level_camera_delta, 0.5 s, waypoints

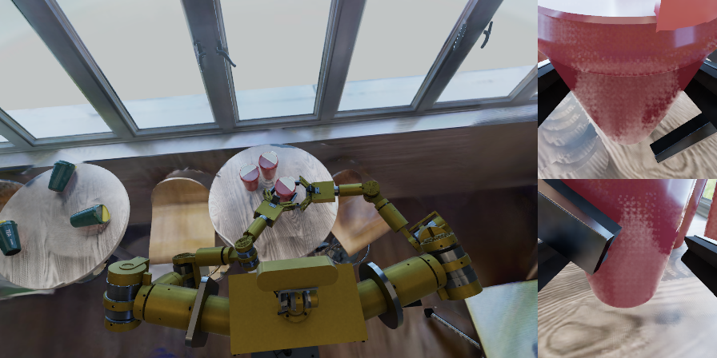R 31 1247 571, -97 23 3, 3 0 100, 91. L 48 1219 584, 42 47 77, 88 1 -48, 78. Camera 1318, -2 89 46, 100 2 0

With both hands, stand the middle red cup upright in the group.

R498500501500500501475 L500499500500500500490
